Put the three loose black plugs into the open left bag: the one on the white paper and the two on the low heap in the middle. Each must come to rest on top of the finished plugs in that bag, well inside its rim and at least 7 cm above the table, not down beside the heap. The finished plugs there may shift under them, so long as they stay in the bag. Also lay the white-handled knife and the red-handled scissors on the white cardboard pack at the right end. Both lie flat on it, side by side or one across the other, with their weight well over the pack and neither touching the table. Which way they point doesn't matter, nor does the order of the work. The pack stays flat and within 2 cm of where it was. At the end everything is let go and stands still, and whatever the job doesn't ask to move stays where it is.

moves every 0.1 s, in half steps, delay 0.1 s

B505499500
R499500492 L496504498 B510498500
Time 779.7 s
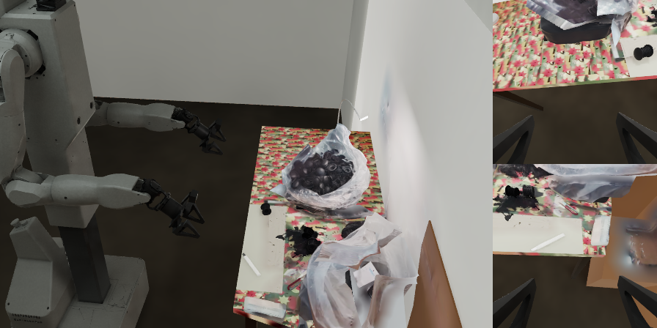C534 R462789578578561484490487401089e313761602 L476796721576565499487514402089e326761728 E500547

R499500492 L496504498 B514496500
R499500494 L496502498 B518495500
B519494500
B519494500
B519495500
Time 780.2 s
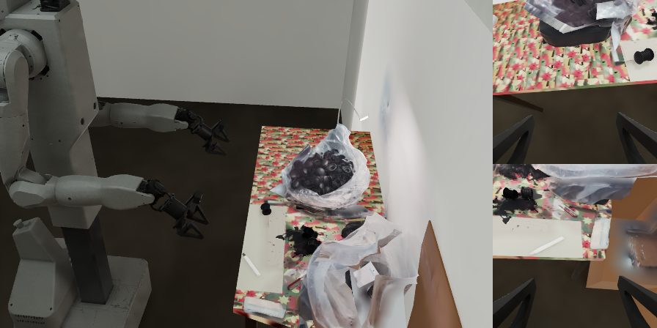C534 R467789576578561484490487401089e317761600 L480796719576565499487514402089e330761727 E500547

B519495500
B519495500
B520494500
B520494500
B520494500
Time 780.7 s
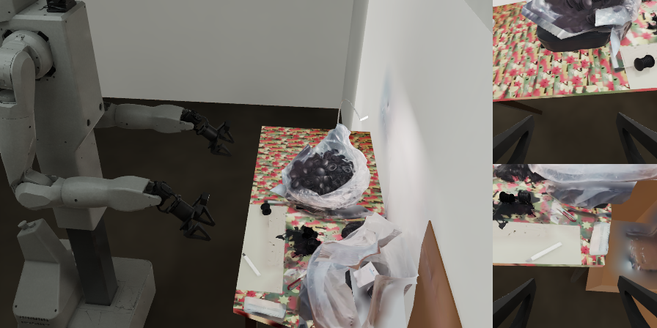C534 R472789574578561484490487401089e323761598 L486796717576565499487514402089e336761725 E500547

B520494500
B519494500
B519494500
B519494500
B519494500
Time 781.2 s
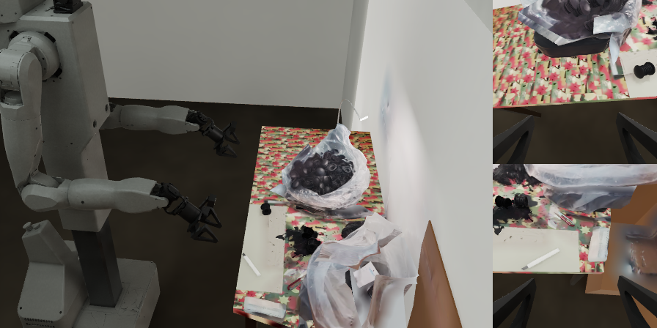C534 R478789572578561484490487401089e329761596 L492796715576565499487514402089e342761723 E500547

B519494500
B519494500
B519494500
B520495500
B520495500
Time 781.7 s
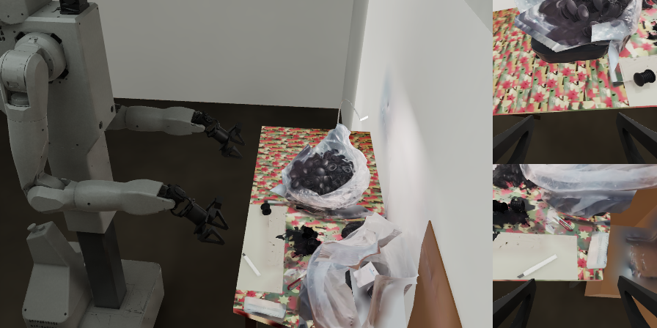C534 R484789570578561484490487401089e335761594 L497796712576565499487514402089e348761720 E500547

B520495500
B520494500
B519494500
B519494500
B519494500
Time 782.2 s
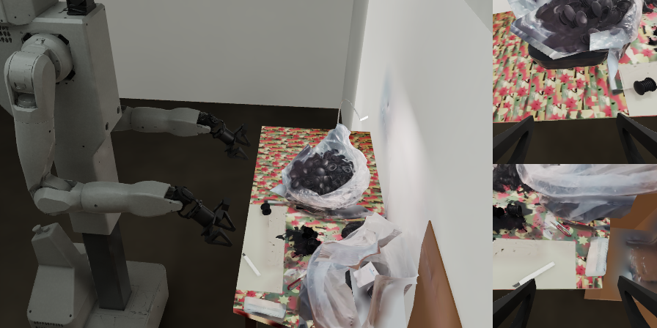C534 R490789567578561484490487401089e341761591 L503796710576565499487514402089e354761718 E500547

B519494500
B519494500
B519494500
B519494500
B519494500
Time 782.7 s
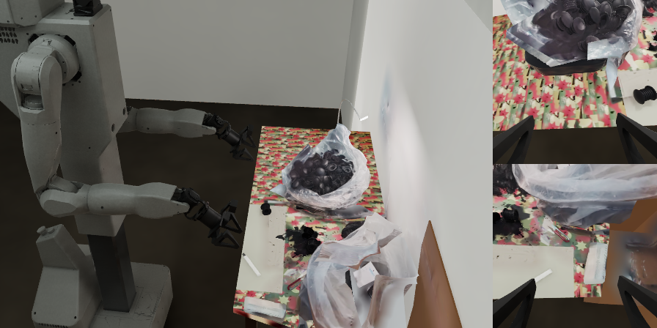C534 R496789565578561484490487401089e347761589 L509796708576565499487514402089e359761716 E500547

B520494500
B520494500
B520495500
B520495500
B519495500
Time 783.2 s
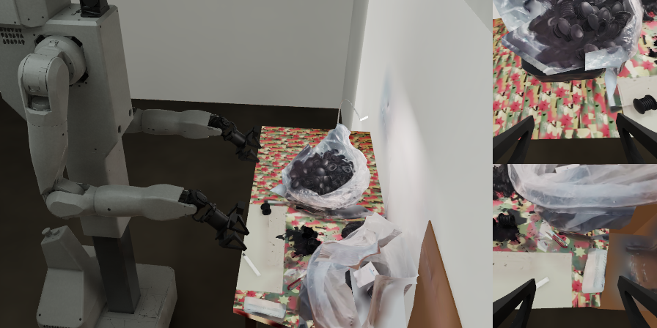C534 R502789563578561484490487401089e353761587 L515796706576565499487514402089e365761714 E500547

B519494500
B519494500
B519494500
B519494500
B519494500
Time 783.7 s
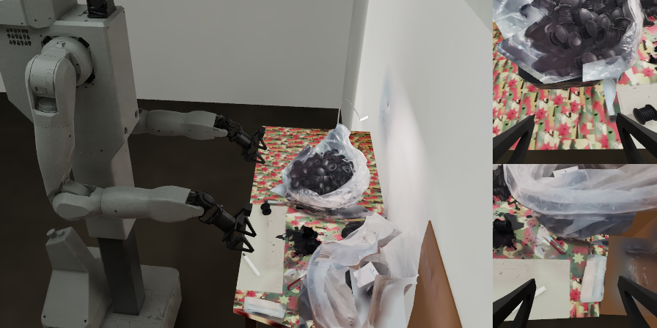C534 R508789561578561484490487401089e358761585 L521796703576565499487514402089e371761712 E500547

B519494500
B519494500
B520494500
B520494500
B520494500
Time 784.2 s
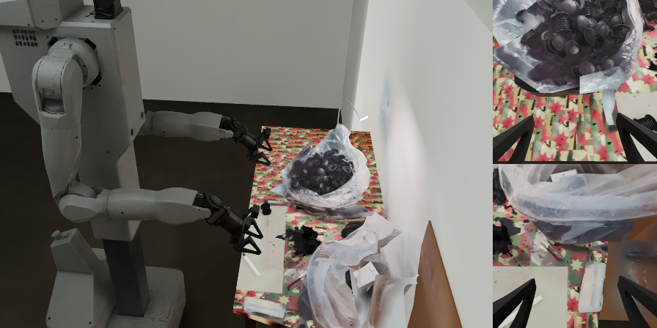C534 R514789558578561484490487401089e364761582 L527796701576565499487514402089e377761709 E500547

B520494500
B519495500
B519495500
B519495500
B519494500
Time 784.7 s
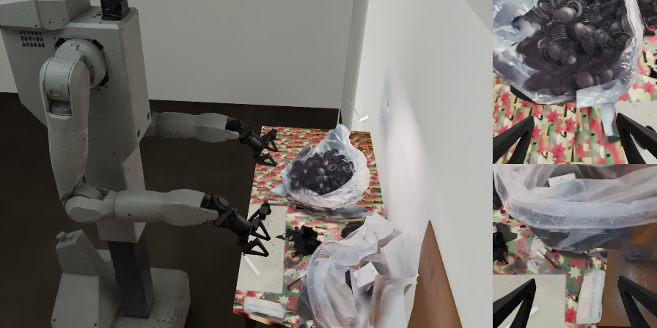C534 R520789556578561484490487401089e370761580 L533796699576565499487514402089e383761707 E500547

B519494500
B519494500
B519494500
B520494500
B520494500
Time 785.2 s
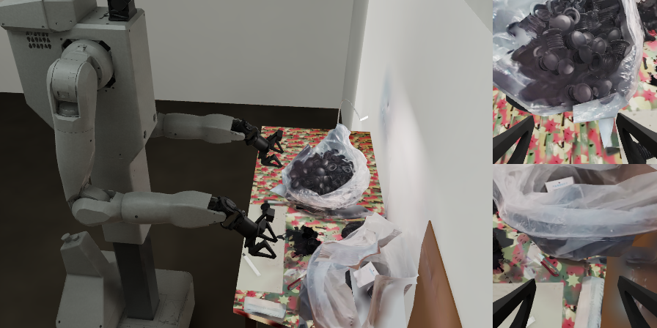C534 R526789554578561484490487401089e376761578 L539796697576565499487514402089e389761705 E500547

B520494500
B519494500
B519494500
B519494500
B519495500
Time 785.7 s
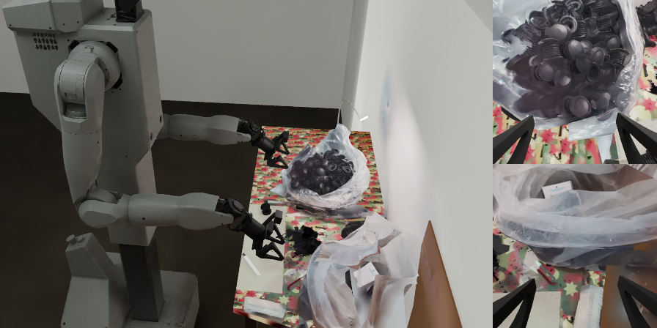C534 R532789552578561484490487401089e382761576 L545796694576565499487514402089e395761702 E500547

B520495500
B519495500
B519494500
B519494500
B519494500
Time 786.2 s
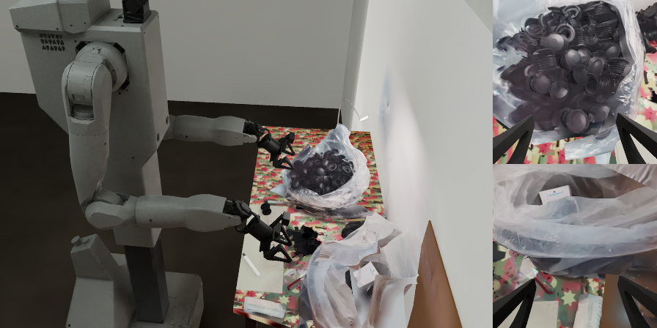C534 R538789550578561484490487401089e388761574 L551796692576565499487514402089e401761700 E500547

B520494500
B520494500
B520494500
B520494500
B519494500
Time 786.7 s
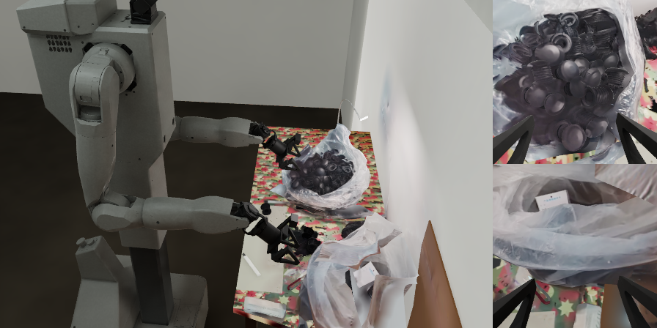C534 R544789547578561484490487401089e394761571 L557796690576565499487514402089e407761698 E500547

B514496500
B509497500
B505498500
hold
hold
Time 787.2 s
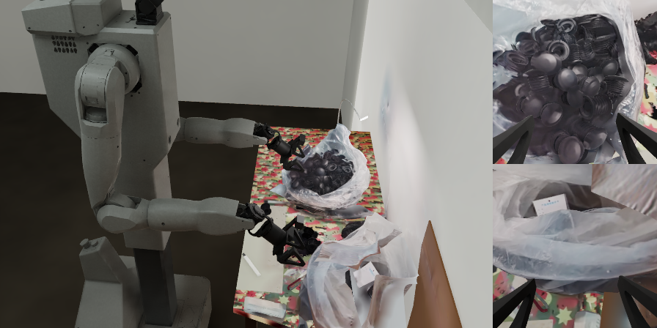C534 R547789546578561484490487401089e398761570 L560796689576565499487514402089e410761696 E500547

hold
hold
R495510509502496500468 L489502493499496506478
R492522515502490502468 L476502487498494514478
R485538524504482503481 L457500475495488523490
R476558531507478505500 L448496468493484527500
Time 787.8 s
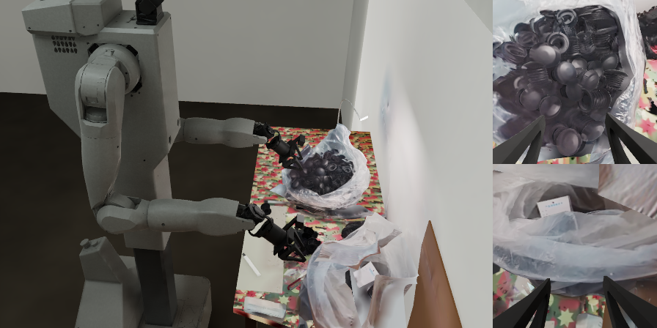C534 R548790548579561488494488401056e397760568 L557797688571570501489513401066e410761695 E500547

R470568532507476505500 L433508464489484527500
R478546517502486504500 L466500470492490517500
R478540519503486506500e485498476 L461496477493490523500e544474714
R490516515502490502500e492508483 L478488503500492520500e558480717
R490530517504488502500 L460496505500488520500e538486663
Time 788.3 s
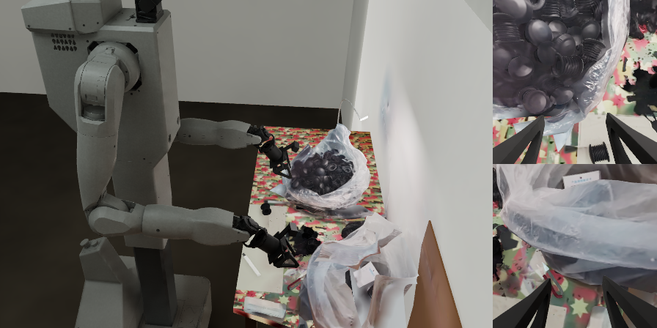C534 R542802555577564504510493401055e393758562 L546800679559581501497503400067e406759694 E500547

R487542522504484502500 L434506484497486523500e506488602
R483548526504482503500 L414522468495484523500e477494547
R482552520503484506500 L411538460496486515500e453500512
R484552520504484503500 L419548461497492504500
R487552522504484503500 L434546470498492498500
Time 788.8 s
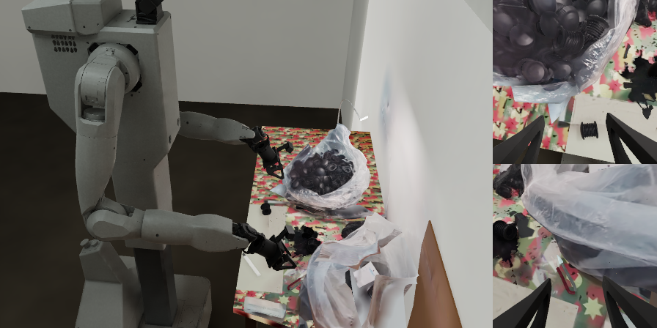C534 R540811561575564516524497403055e392758557 L534801674551586505508501400067e405758709 E500547

R498554516502488504500 L440546473500490496500
R512552513502490502500 L446546472501490494500
R517550510502492500500 L446548468499492494500
R521544506 L466556482
R518538502 L481562494e483504476
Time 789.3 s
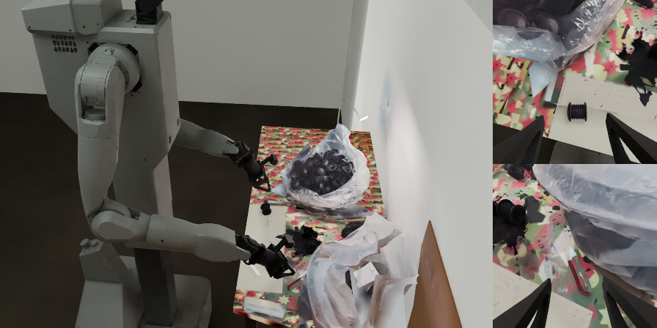C534 R540824565571565525533500406055e396758555 L521811667555583508515500401067e393757705 E500547

R519530504 L496556500502498500500e492508471
R517524506 L502540498
R513520507 L500530486
R510516503 L503524494
R508514503 L506522501e502506484
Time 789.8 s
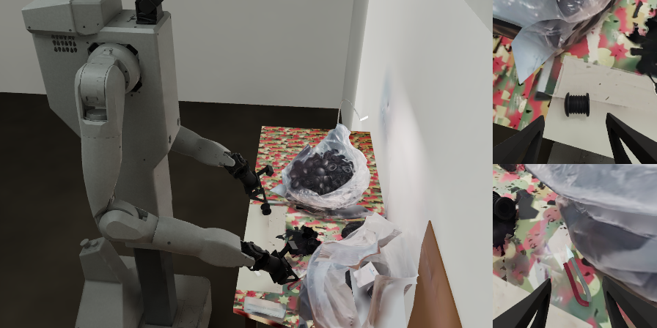C534 R543830565571565525533500406055e401758557 L518823666554583510516501401067e390757702 E500547

R508512503 L508518501e502506480
R506512503 L506518497
R506510503 L503520494
R506512503 L506518497
R504510503 L506512499
